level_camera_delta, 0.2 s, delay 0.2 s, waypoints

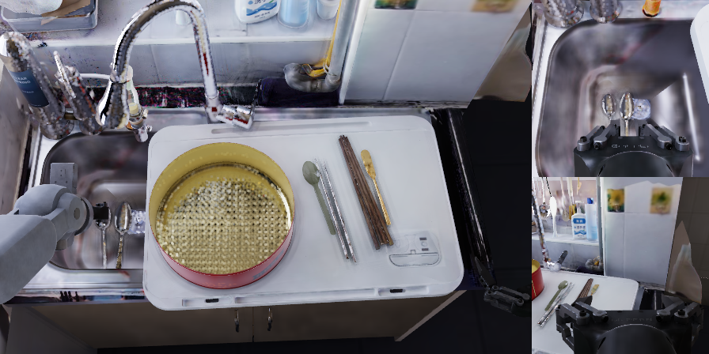R 395 936 346, -28 27 92, 95 -2 30, 102. L -348 1144 505, 0 91 42, 100 0 0, 22. Camera 1095, 0 89 46, 100 0 0

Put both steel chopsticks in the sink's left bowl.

L506400477500500500507
